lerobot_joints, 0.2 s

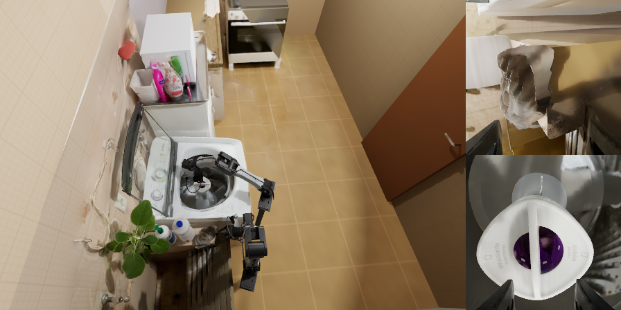R joints -4 152 117 -52 -1 -22, 497 -259 385, 4 1 -100, 32 -95 0, 44. L joints -71 95 22 -6 -67 11, 210 91 508, 89 22 -39, -37 -11 -92, 61. Camera 59 395 1939, 14 -50 -85, -96 -27 0
{"right_j1.pos": -3.6, "right_j2.pos": 152.5, "right_j3.pos": 117.1, "right_j4.pos": -52.2, "right_j5.pos": -0.9, "right_j6.pos": -22.2, "right_grip.pos": 44, "left_j1.pos": -71.4, "left_j2.pos": 95.1, "left_j3.pos": 22.1, "left_j4.pos": -6.0, "left_j5.pos": -66.7, "left_j6.pos": 11.1, "left_grip.pos": 62}

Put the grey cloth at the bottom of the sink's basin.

{"right_j1.pos": -3.2, "right_j2.pos": 154.3, "right_j3.pos": 118.8, "right_j4.pos": -55.1, "right_j5.pos": -0.5, "right_j6.pos": -22.8, "right_grip.pos": 44, "left_j1.pos": -71.7, "left_j2.pos": 95.3, "left_j3.pos": 21.9, "left_j4.pos": -7.0, "left_j5.pos": -69.0, "left_j6.pos": 11.3, "left_grip.pos": 61}
